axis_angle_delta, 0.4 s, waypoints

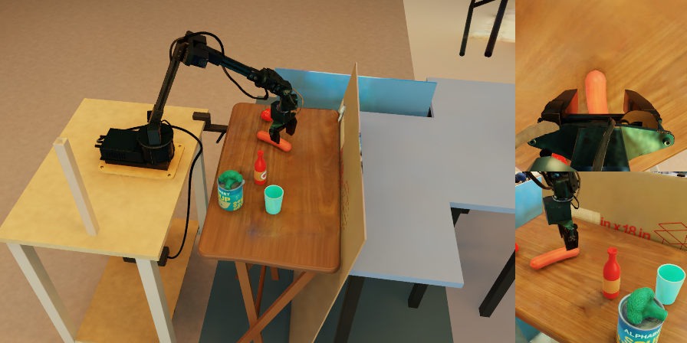R 341 92 57, 0 1 -100, -60 -80 -1, 50. Camera 412 -977 974, -9 70 -71, 99 13 0

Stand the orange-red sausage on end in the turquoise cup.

position: -0.1 0.4 -3.5; rotation: 0.06 -0.18 0.98 1.0; gripper: 5.1
